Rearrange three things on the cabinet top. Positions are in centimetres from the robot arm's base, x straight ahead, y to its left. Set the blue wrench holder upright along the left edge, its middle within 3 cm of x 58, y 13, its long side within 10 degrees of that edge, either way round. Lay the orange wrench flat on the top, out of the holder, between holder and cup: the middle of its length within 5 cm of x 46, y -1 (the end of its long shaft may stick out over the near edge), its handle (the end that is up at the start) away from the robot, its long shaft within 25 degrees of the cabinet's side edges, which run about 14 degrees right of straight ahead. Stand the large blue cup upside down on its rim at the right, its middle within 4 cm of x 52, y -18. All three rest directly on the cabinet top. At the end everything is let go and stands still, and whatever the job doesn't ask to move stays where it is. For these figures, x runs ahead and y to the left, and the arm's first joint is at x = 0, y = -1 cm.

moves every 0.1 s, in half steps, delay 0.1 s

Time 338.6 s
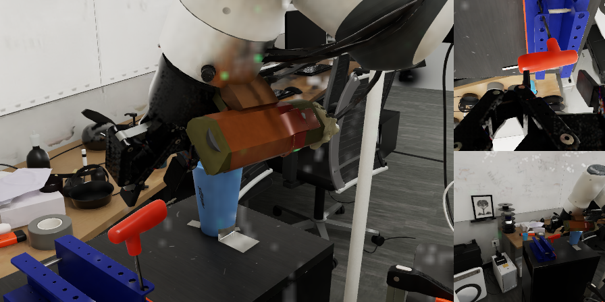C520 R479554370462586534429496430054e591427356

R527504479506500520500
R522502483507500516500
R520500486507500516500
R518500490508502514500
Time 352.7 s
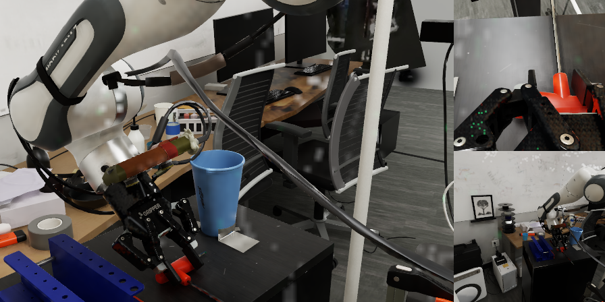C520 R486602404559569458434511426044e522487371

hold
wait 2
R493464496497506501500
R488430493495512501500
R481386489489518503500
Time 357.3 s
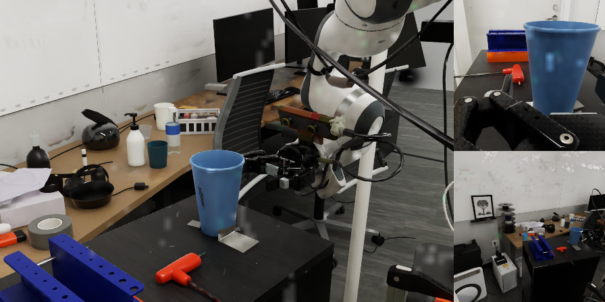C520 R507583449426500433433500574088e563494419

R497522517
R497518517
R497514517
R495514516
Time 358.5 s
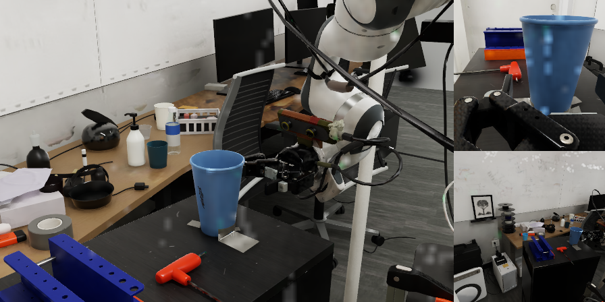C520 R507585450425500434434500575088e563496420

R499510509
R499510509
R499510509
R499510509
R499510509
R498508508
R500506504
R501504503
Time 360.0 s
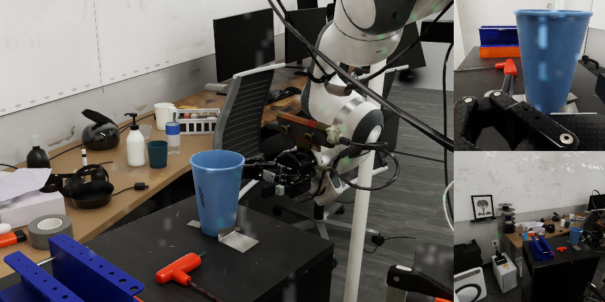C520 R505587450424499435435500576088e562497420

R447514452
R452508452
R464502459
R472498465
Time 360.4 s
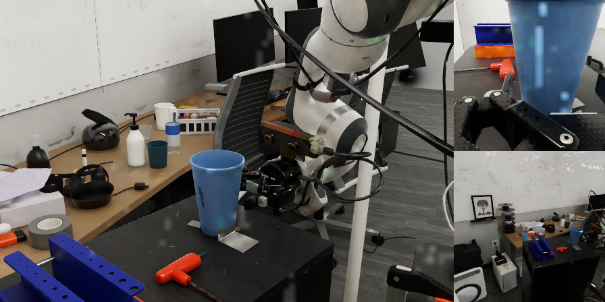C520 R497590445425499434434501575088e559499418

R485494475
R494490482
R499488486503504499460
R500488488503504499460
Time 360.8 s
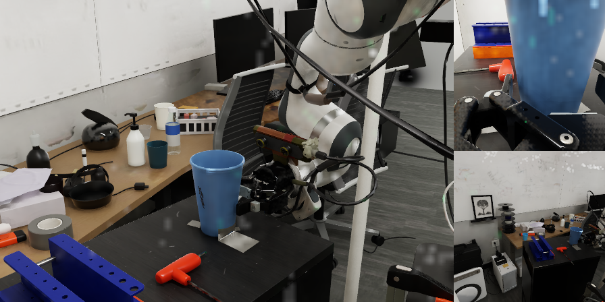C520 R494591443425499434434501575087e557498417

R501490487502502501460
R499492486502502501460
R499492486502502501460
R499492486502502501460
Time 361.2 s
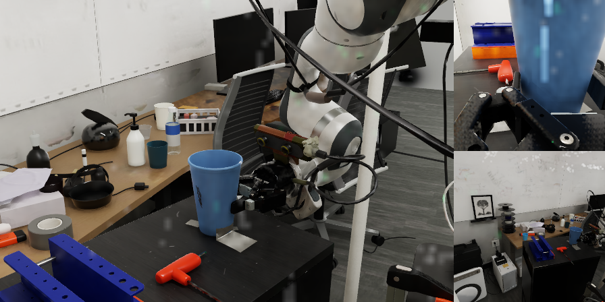C520 R494591443424499434434501576072e557498417

R499492486502502501460
R499492486
R499492486
R498492487
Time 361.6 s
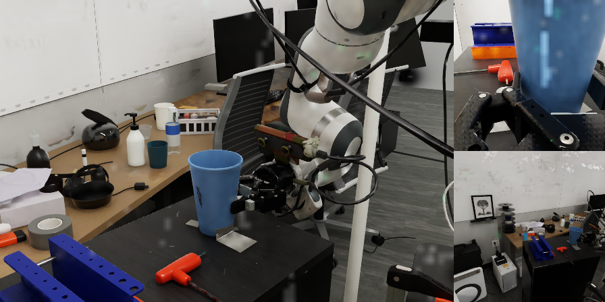C520 R494591443424499435435501576072e557497417

R499492490
R499482495
R500474500
R502466504
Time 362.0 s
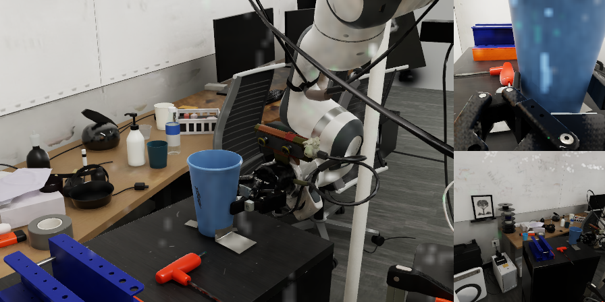C520 R494590441424499435435501576072e556495416

R505462503
R514452504501496498490
R521444504501492498490
R533432504499486497490
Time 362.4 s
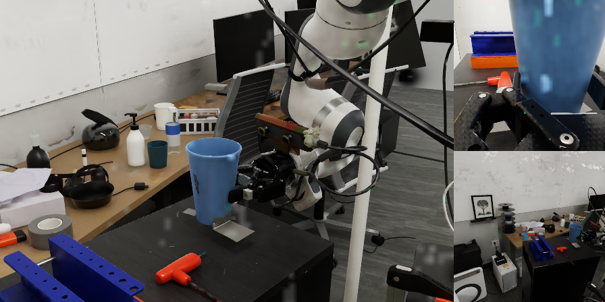C520 R493584442423499436436499577072e557490415

R545422504499482497490
R538442502498484496490
R529464501496488495490
R520484498496492495490
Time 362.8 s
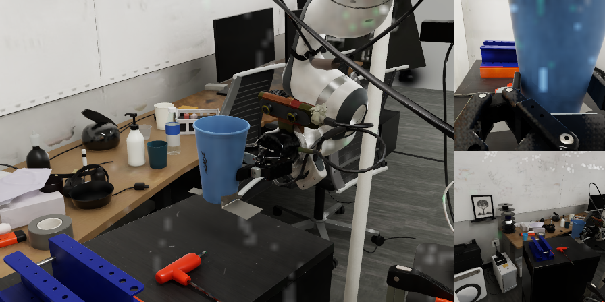C520 R497575443427500432432497573072e558485414

R516498496493494496490
R516502496493494496490
R515500498493494496490
R514500499495494497490
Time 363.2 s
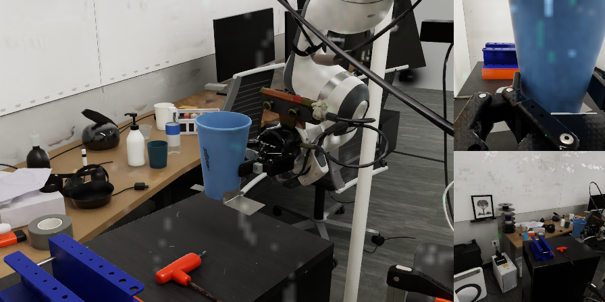C520 R497574442427500432432497573072e558483414

R514498499495494497490
R513498501495494497490
R513498501495494497490
R513498501495494497490
R513498501495494497490
R513498501495494497490
R512500500497494498490
R510502503498494496490
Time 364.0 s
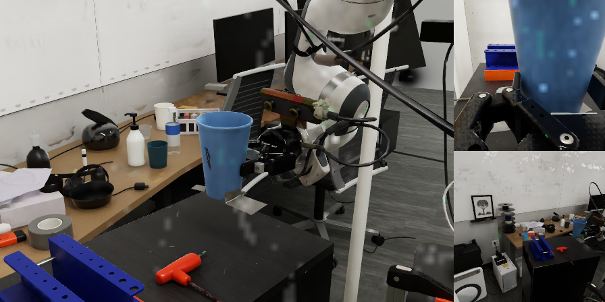C520 R498573442427500431431499573072e558483414

R504504505
R501504505
R500504504
R500504504
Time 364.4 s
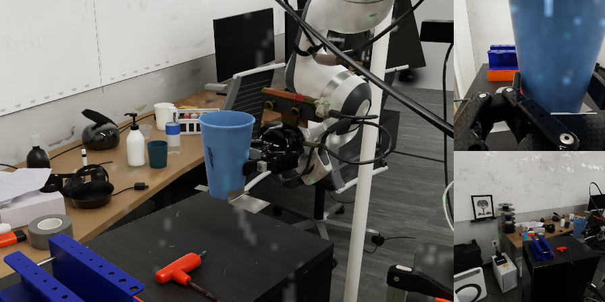C520 R499573442428500431431500572072e558483414

R500506504
R501506503
R501506503
R501506503
R501506503
R501506503
R501506503532498531490
R501508503564498564490
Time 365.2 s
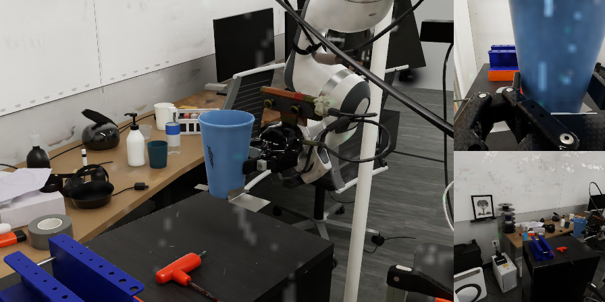C520 R499572442428500430430499572072e558483414

R502508501591498590490
R503508499601500603490
R502506501607500609490
R501504503609500613490
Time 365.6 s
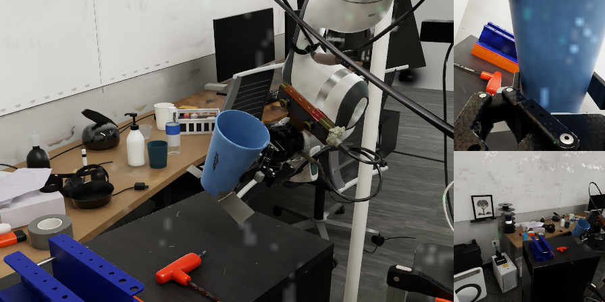C520 R499573442429501429441444558072e559484414

R501504503611502614490
R498506503611502614490
R497506505612502612490
R495508504614504613490
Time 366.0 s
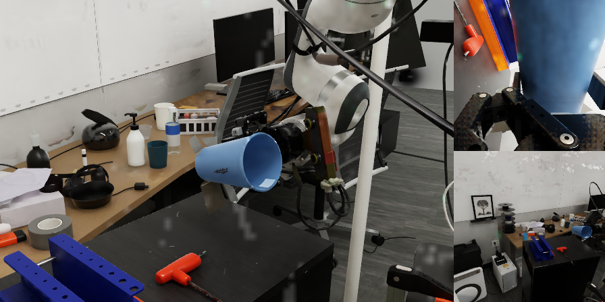C520 R500573442430499429486402515072e560484415

R494506506614504613490
R494506506614504613490
R494504506614504613490
R494504506614504613490
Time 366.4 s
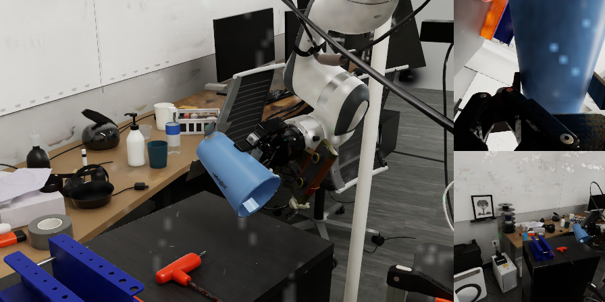C520 R500573442430499429539416463072e562484416

R494502506614504613490
R494502506617504613490
R496518507584504581490
R498530508552504550490
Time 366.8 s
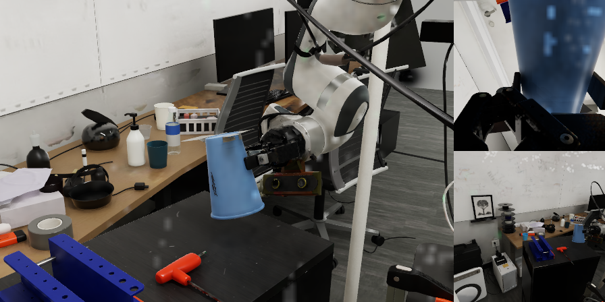C520 R500574442430499428570476432072e563485417

R498534508528504527490
R498540508517504515490
R498540508510504511490
R496536507509502508490e521524515
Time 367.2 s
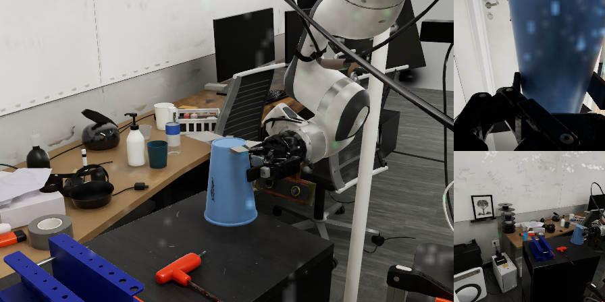C520 R501577442430500429571495430072e564486418

R493532508509502508490e523522516
R493528508508502507490
R494522510508504507490
R495522509508504507490
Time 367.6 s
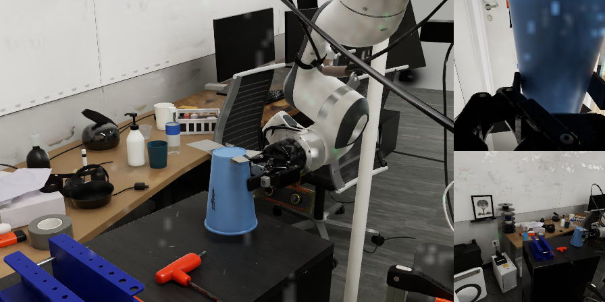C520 R501581442430500429571495430072e566489419

R493524508508504507490
R492522505508502507490
R492518505508502507490
R492514505508502507490e518508509
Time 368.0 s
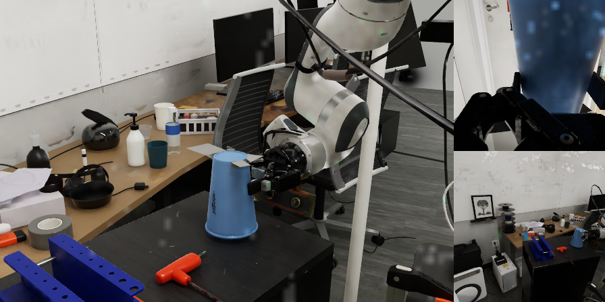C520 R501583442430500429571495430072e566491420

R493512508508504507490e518506509
R493508508508504507490
R495506509508504507490
R494506506508504507490
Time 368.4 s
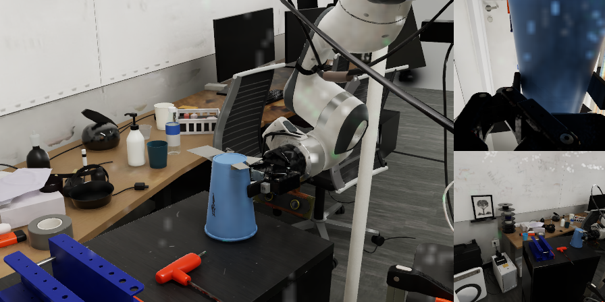C520 R501584442430500429571496430072e567491421

R492508505508504507490
R492508505508504507490
R492508505508504507490
R492508505508504507490
R492508505508504507490
R495506504506502506490
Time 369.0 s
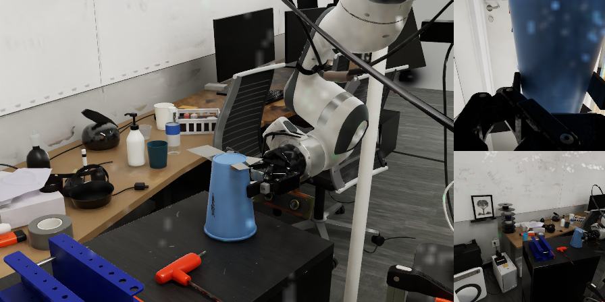C520 R500584442429500429571497429072e567491421

R499504502
hold
hold
hold
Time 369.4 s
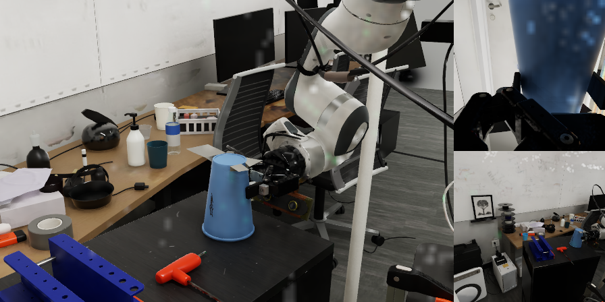C520 R500584443429499430570500429072e568491421

hold
R499502502500500500516
R499502502500500500516
R505494508500498500516
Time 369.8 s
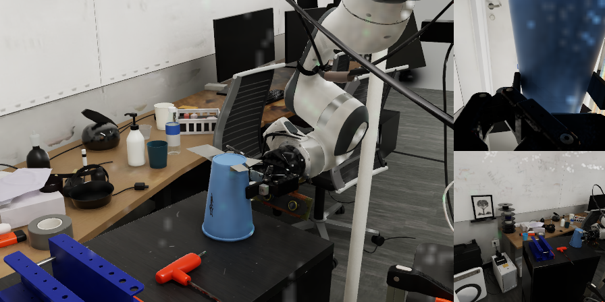C520 R500584443429499430570500429074e568491421

R512486514500498500511
R522472525500496500500
R530460532498494499500
R535450535496492500500e532498510
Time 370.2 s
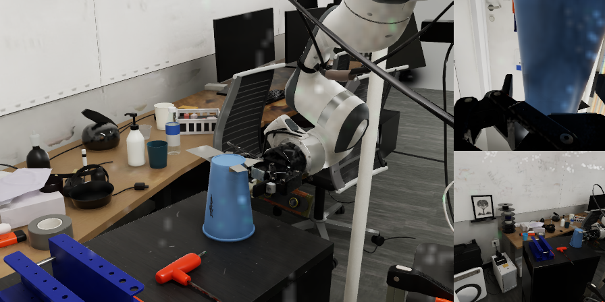C520 R501583445430501429571502430088e569492422

R536446538495490497500e533498511
R526456527494492499500
R514468515494496499500
R506478501494496499500
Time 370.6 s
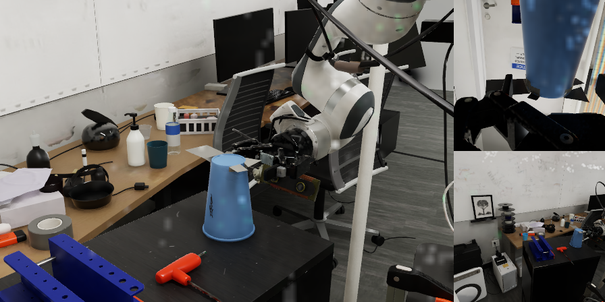C520 R506578451432501427573503432088e573492423

R500486493492496498500
R499486490492496498500
R498486492492498498500
R500488493492498498500
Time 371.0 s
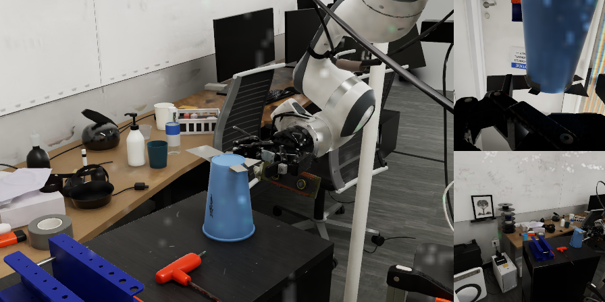C520 R506578451432501427573503432088e574492423

R501488494492498498500
R501488494492498498500
R501488494492498498500
R501488494492498498500
R501488494492498498500
R500490496495498497500
R499492497
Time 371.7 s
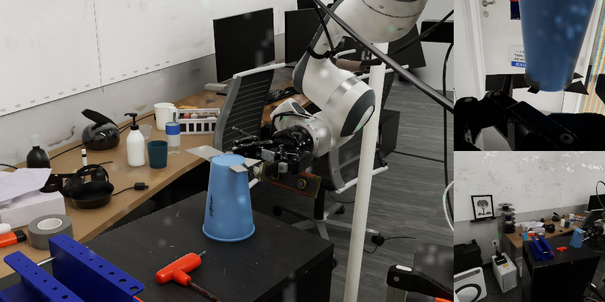C520 R506577450432500426574501432088e574492423

R498496499
R500496500
hold
hold
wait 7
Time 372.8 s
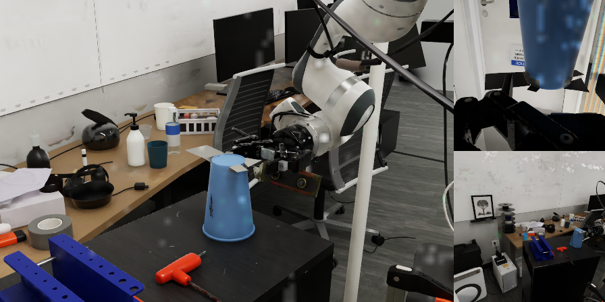C520 R506576450433500426574500433088e574492423

hold
hold
hold
hold
hold
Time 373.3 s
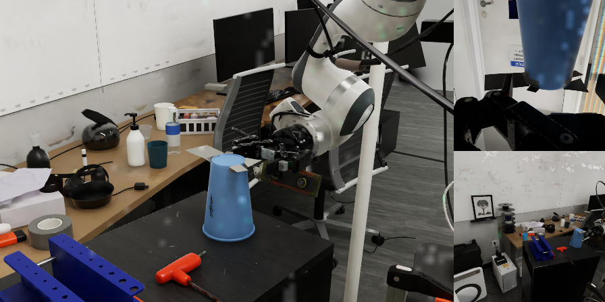C520 R506576450433500426574500433088e574492423

hold
hold
hold
hold
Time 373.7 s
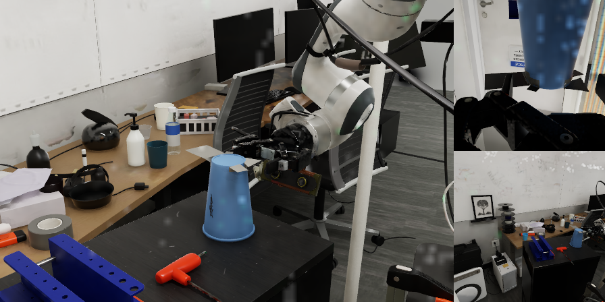C520 R506576450433500426574500433088e574491423

hold
hold
hold
hold
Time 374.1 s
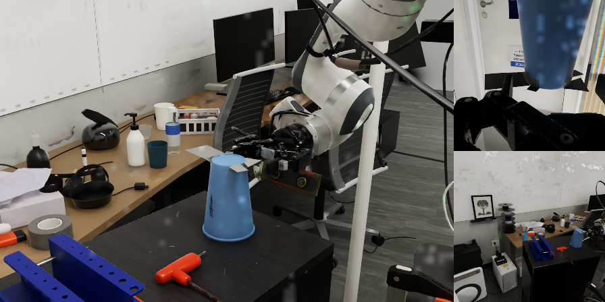C520 R506576450433500426574500433088e574491423

done
